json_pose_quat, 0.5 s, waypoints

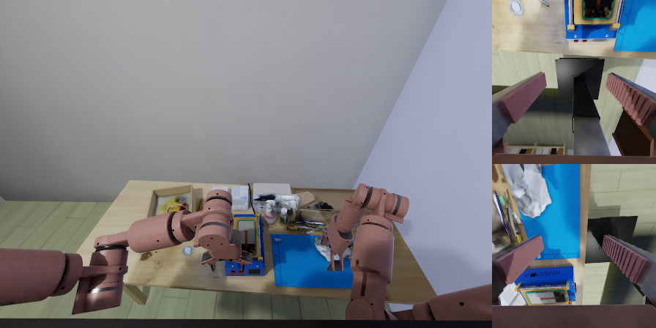R 385 -285 210, 0 0 -100, -100 6 0, 81. L 323 56 261, 0 0 -100, -1 -100 0, 81. Base. Camera 57 -1 908, 77 0 -64, 0 -100 0
{"right": {"position": [0.385, -0.285, 0.210], "rotation": [0.001, 0.687, -0.727, -0.001], "gripper": 0.081}, "left": {"position": [0.323, 0.056, 0.261], "rotation": [0.001, 1.000, -0.006, 0.002], "gripper": 0.081}, "base": [0.000, 0.000, 0.000]}

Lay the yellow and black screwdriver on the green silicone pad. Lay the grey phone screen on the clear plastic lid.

{"right": {"position": [0.386, -0.285, 0.210], "rotation": [0.001, 0.686, -0.728, -0.001]}, "left": {"position": [0.324, 0.056, 0.261], "rotation": [0.002, 1.000, -0.006, 0.003]}, "base": [0.024, -0.005, 0.000]}
